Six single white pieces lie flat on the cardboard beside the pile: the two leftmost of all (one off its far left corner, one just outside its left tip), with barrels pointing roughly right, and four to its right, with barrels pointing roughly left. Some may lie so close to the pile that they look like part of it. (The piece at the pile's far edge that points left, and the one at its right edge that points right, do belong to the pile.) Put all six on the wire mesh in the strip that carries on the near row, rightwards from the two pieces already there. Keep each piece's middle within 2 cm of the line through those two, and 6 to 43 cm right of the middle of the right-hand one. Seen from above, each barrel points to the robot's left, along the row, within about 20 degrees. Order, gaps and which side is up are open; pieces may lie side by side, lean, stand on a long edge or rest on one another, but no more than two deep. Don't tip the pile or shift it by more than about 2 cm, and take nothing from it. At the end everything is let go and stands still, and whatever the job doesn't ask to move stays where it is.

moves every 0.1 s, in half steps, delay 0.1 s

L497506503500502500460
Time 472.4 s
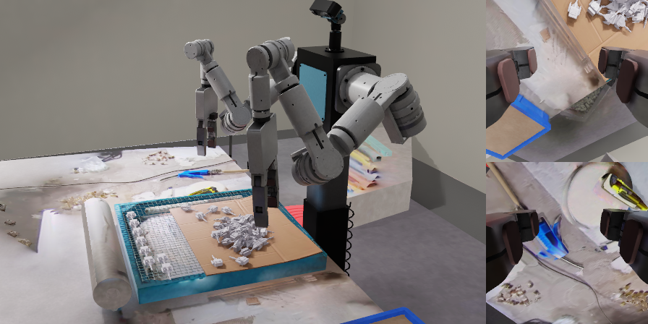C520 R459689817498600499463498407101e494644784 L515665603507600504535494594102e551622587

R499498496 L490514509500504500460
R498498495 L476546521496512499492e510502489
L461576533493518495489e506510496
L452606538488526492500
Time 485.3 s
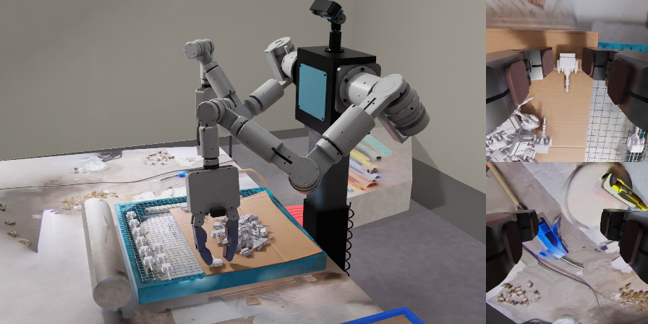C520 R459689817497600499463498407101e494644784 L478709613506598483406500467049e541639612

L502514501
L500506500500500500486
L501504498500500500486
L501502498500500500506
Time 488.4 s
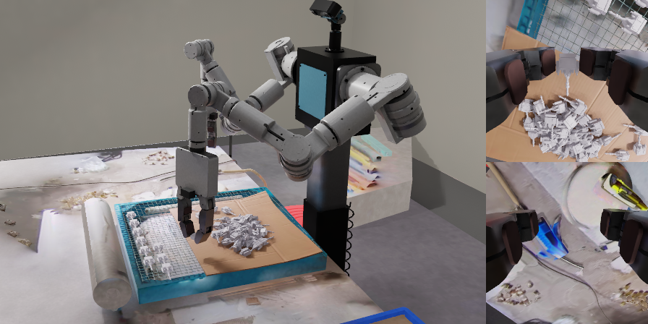C520 R459689817497600499463498407101e494644784 L458698630495600493440502580035e534621610

L442498556500594506500
L441498551497594508500
L441498551497594509500
L443498554494594511500e486494533
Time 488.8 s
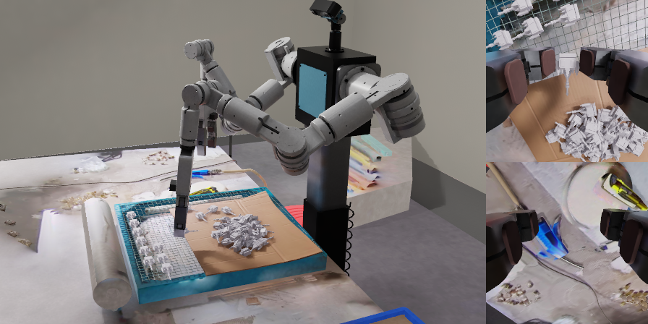C520 R459689817497600499463498407101e494644784 L445698642487599499510502599035e531617614

L443500552492592512500e486498540
L444510556490592511500
L443516554489592513500
L452524546489580513500e494510528
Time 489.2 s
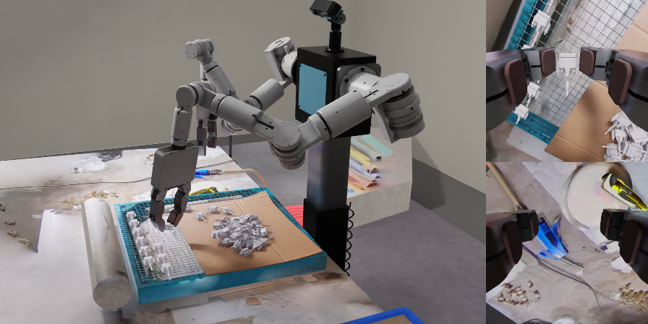C520 R459689817497600499463498407101e494644784 L433700653480598505573512567035e529615621

L459536537489566513500e496522528
L477536528495540507500
L491530514497518503500
L495522502499508502500
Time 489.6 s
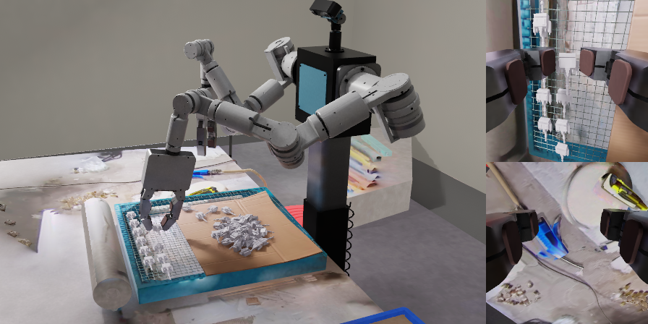C520 R459689817497600499463498407101e494644784 L425706660475596508593522531035e528617625

L499522496
L499518491e504518508
L501516492e503520510
L503512497
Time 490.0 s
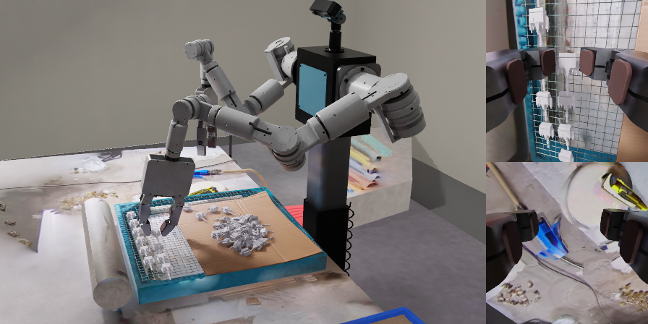C520 R459689817497600499463498407101e494644784 L424709658474596509593522529035e528620625

L501506498
L500504500500500500517
L500504500500500500517
hold
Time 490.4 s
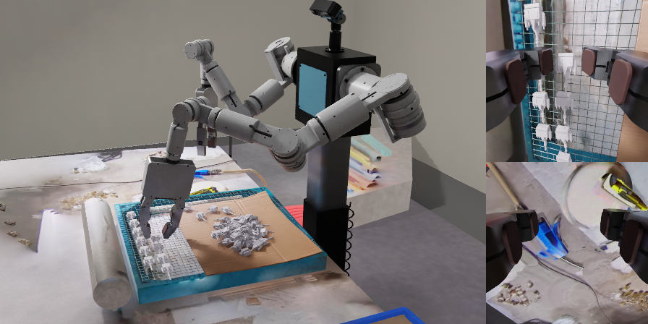C520 R459689817497600499463498407101e494644784 L425711658475596509593522529048e529621626

hold
hold
hold
hold
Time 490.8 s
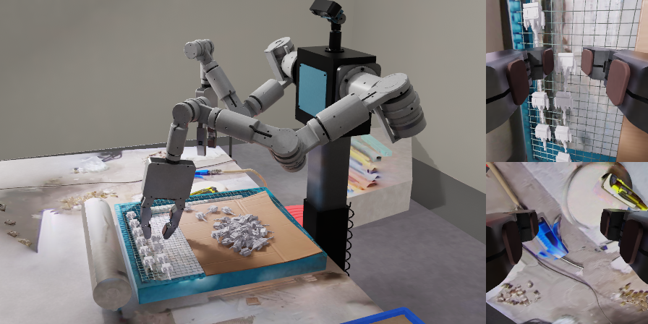C520 R459689817497600499463498407101e494644784 L425711658475596509593522529050e529621626

hold
hold
hold
hold
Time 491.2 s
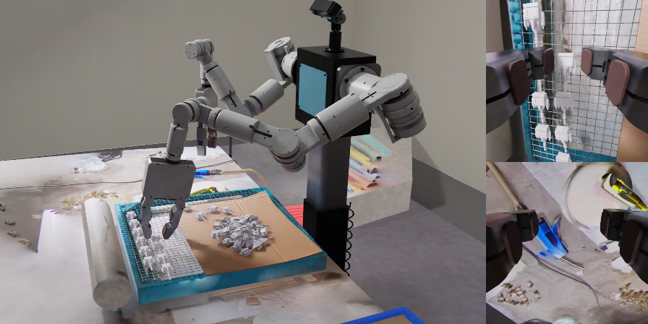C520 R459689817497600499463498407101e494644784 L425711658475596509593522529048e529621626

hold
hold
hold
hold
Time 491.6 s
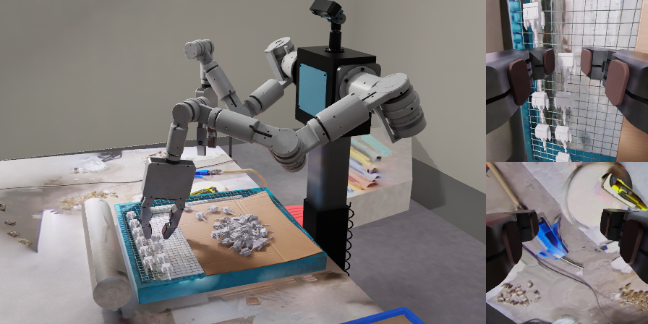C520 R459689817497600499463498407101e494644784 L425711658475596509593522529048e529621626

hold
hold
hold
hold
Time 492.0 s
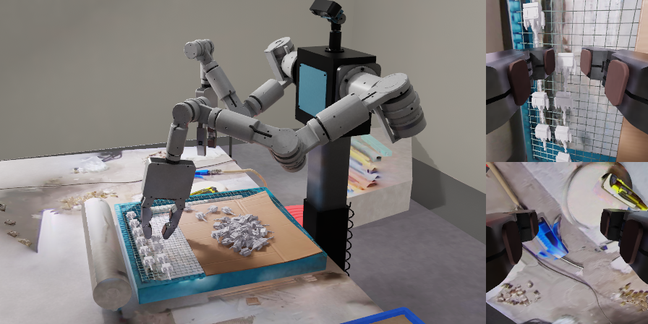C520 R459689817497600499463498407101e494644784 L425711658475596509593522529050e529621626

hold
hold
hold
hold
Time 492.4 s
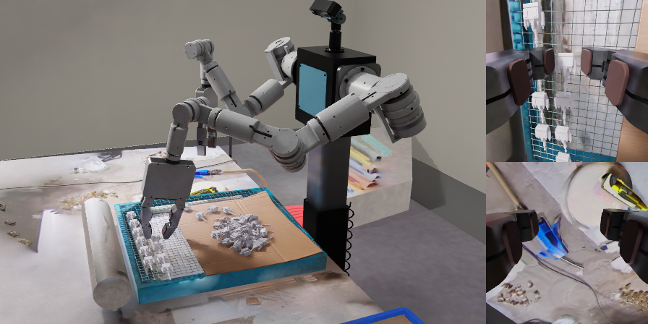C520 R459689817497600499463498407101e494644784 L425711658475596509593522529050e529621626

L500494500
L500488500
L498466499
L498446499
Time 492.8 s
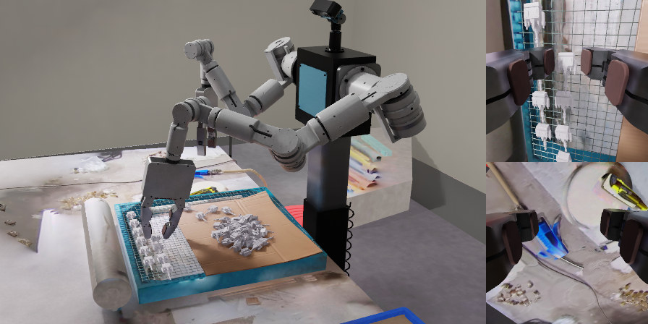C520 R459689817497600499463498407101e494644784 L425709658475596509593521530048e528620625

L506440506
L512442515500496500505
L536464536503490497500
L560482553508488496500
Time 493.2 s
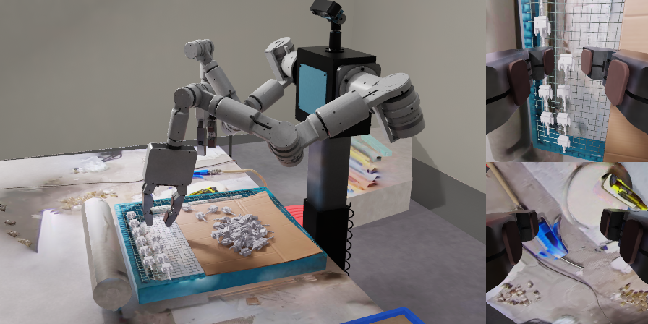C520 R459689817497600499463498407101e494644784 L427698661475596509592521532051e528618625

L576492572510486497500
L591502579508482494500
L593502584508484494500
L596502587508484494500
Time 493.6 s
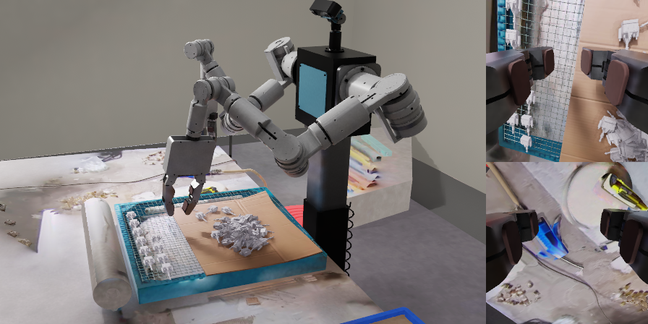C520 R459689817497600499463498407101e494644784 L444696676477597512588515545051e531627625

L596502587508482494500
L593504586511482493500
L594510587511484493500
L595516585508482494500
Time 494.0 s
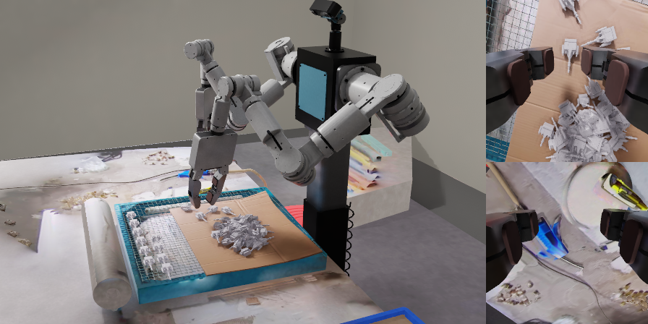C520 R459689817497600499463498407101e494644784 L465697694480597515581508558052e534638631

L580522573506486494500
L564524559506490494500e515532522
L540516536503492497500e510518508
L520510516
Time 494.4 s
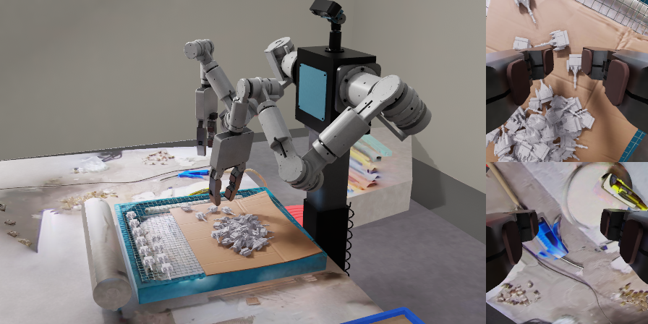C520 R459689817497600499463498407101e494644784 L480701707482597518575502566052e537646638

L506504506
hold
hold
hold
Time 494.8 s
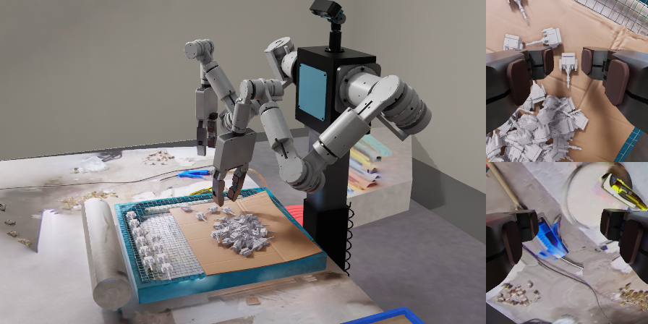C520 R459689817497600499463498407101e494644784 L482702709482597518575502566051e538647638

hold
hold
hold
hold
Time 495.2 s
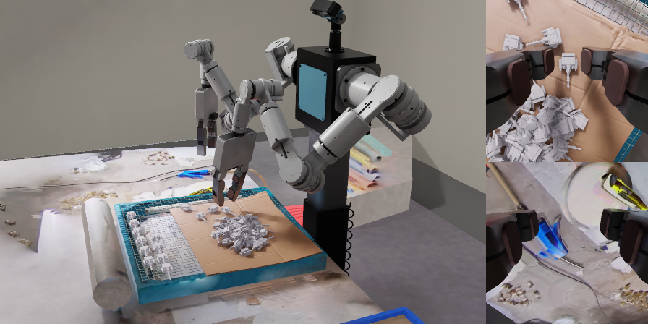C520 R459689817497600499463498407101e494644784 L482702709482597518575502566051e538647638

hold
hold
hold
hold
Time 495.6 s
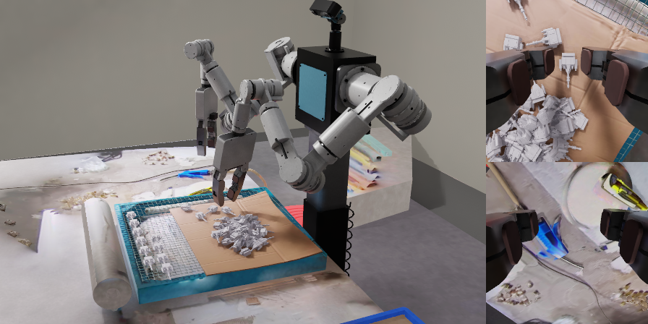C520 R459689817497600499463498407101e494644784 L482702709482597518575502566053e538647638

hold
hold
hold
hold
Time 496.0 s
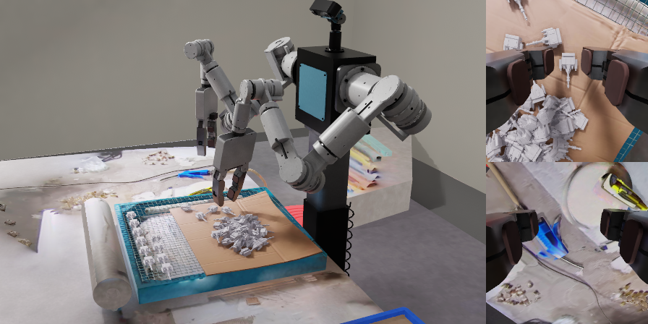C520 R459689817497600499463498407101e494644784 L482702709482597518575502566052e538647638

L500504500
L500508500
L500522500
L502534501502500501500
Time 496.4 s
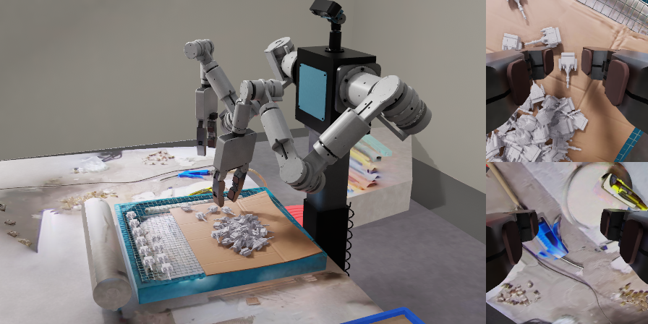C520 R459689817497600499463498407101e494644784 L482703709482597518575502567052e538648638

L504540501
L503540499
L501526498
L501514498e512518513
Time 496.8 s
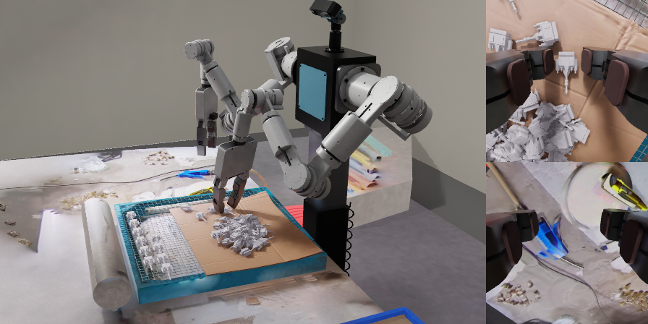C520 R459689817497600499463498407101e494644784 L482710709482596519574501567052e542652636

L500506500500500500484e510516519
L502504505501500498484
L501502503500500500506
hold
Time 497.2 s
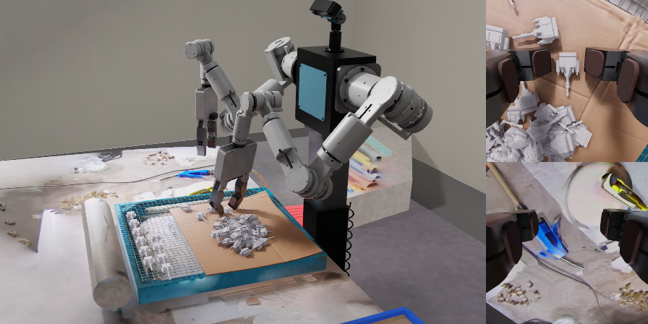C520 R459689817497600499463498407101e494644784 L482712709482597518574501567034e543655638

hold
hold
hold
hold
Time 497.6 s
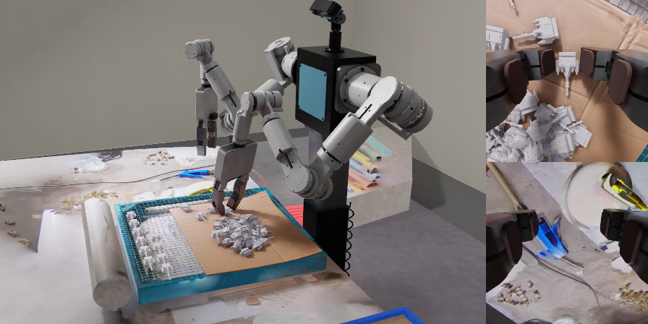C520 R459689817497600499463498407101e494644784 L482712709482597519574501567036e543655638

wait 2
L500494500
L499486502
L497470503
L494454504
L494464504
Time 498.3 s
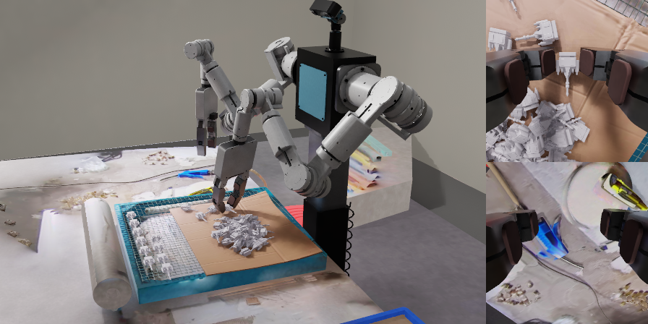C520 R459689817497600499463498407101e494644784 L482708709482597518575501567035e542653639

L494476504
L497490501
L500496500
hold
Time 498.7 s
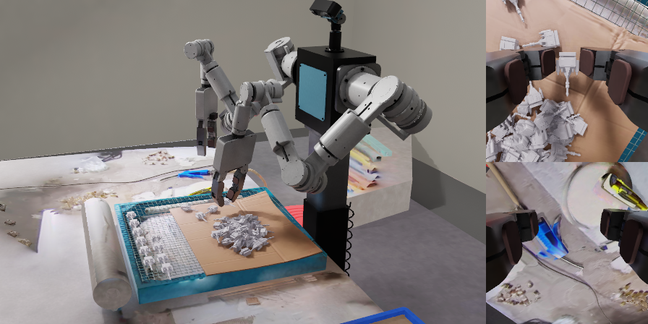C520 R459689817497600499463498407101e494644784 L481704710482597518575501566035e539650641

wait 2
L494496498
L489492494500502500500
L462482480499508504500
L439472468498512506500
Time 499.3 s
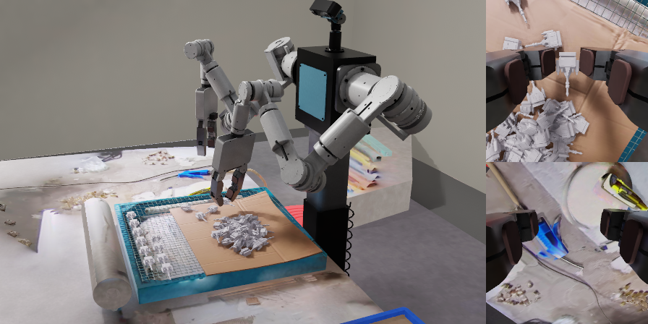C520 R459689817497600499463498407101e494644784 L479703709482597519576502565035e538648640

L414474450495516507500
L397484442495518509500e474438455
L389490435495518509500e476436453
L389496435494520511500
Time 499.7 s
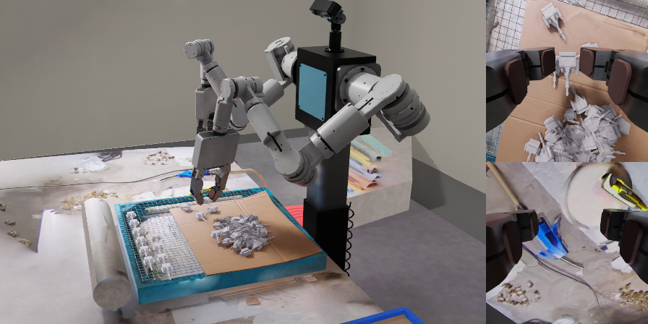C520 R459689817497600499463498407101e494644784 L458698698479596519585509552035e533636633

L391498436492518510500
L389500435493518508500
L391510438495520509500
L394520439495518509500
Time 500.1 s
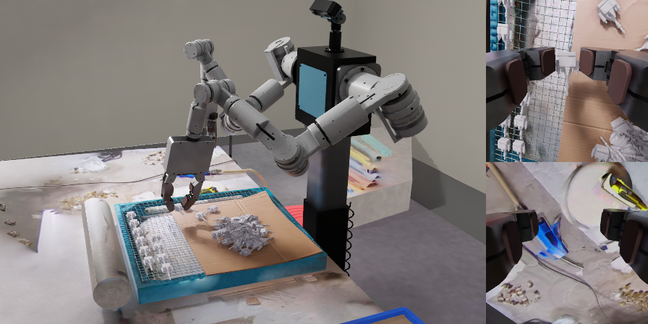C520 R459689817497600499463498407101e494644784 L437699686475595518590516540035e529626630

L416528451494514506500
L437530463494510504500
L467526480497506503500
L487522489
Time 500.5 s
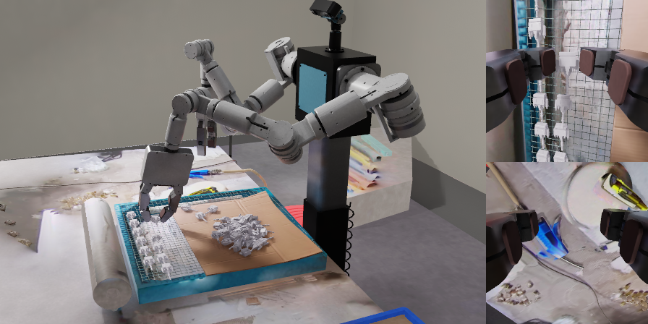C520 R459689817497600499463498407101e494644784 L420705676473595517593522530035e526618633

L496518494
L499518491
L501516492
L500516494
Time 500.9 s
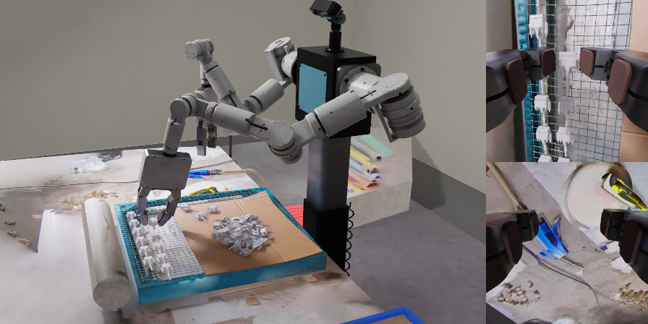C520 R459689817497600499463498407101e494644784 L419709676472595517593522529035e526618633

L500510494
L501504498
L500504500500500500517
L500504500500500500517
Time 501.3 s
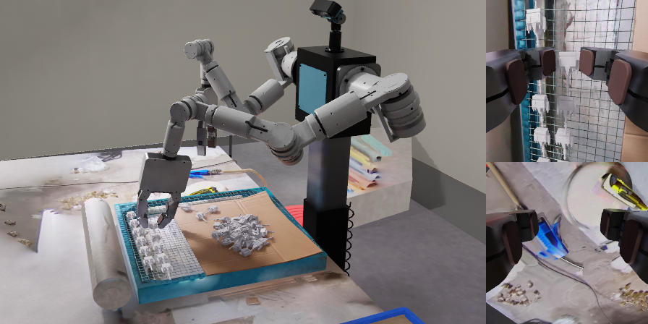C520 R459689817497600499463498407101e494644784 L419710675472595517593522529040e526619633

hold
hold
hold
hold
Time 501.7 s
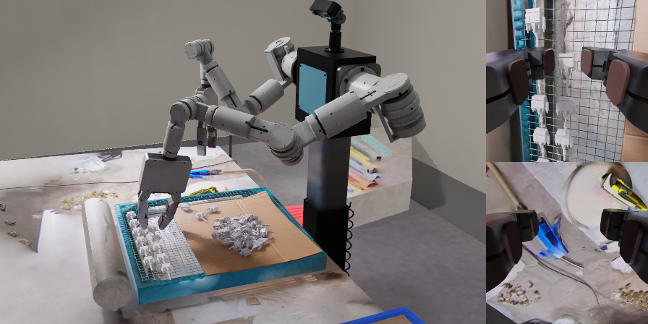C520 R459689817497600499463498407101e494644784 L419710675472595517593522529049e527619633

hold
hold
hold
hold
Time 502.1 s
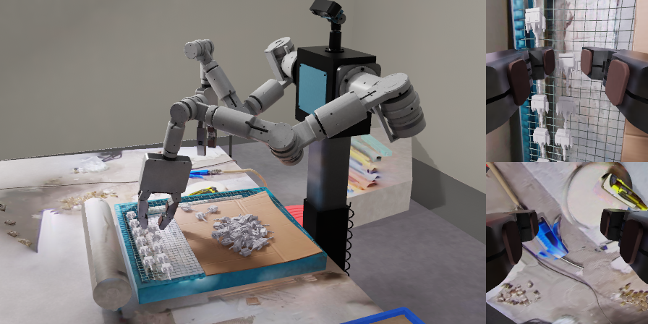C520 R459689817497600499463498407101e494644784 L419710675472595517593522529049e527619633

hold
hold
hold
hold
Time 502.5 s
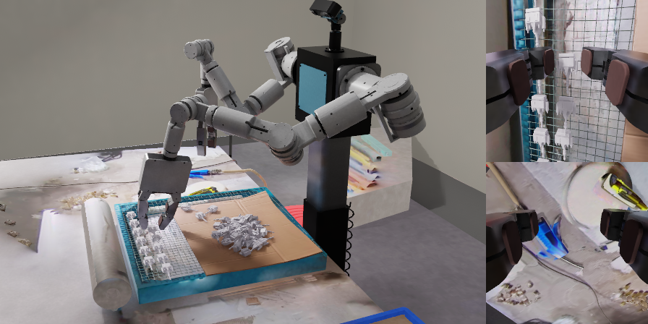C520 R459689817497600499463498407101e494644784 L419710675472595517593522529050e527619633

hold
hold
hold
hold
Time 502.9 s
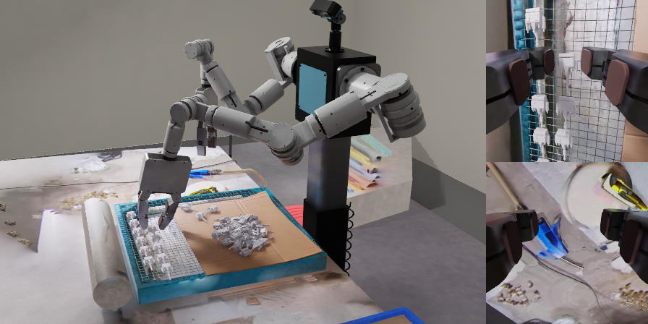C520 R459689817497600499463498407101e494644784 L419710675472595517593522529049e527619633

hold
hold
hold
hold
